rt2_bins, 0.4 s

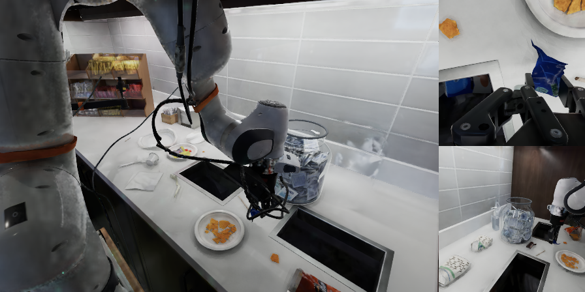R 457 -81 51, 0 1 -100, 14 99 0, 32. Camera 26 -349 550, 61 63 -48, 72 -70 -1

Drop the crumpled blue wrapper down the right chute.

0 152 88 127 127 128 142 161
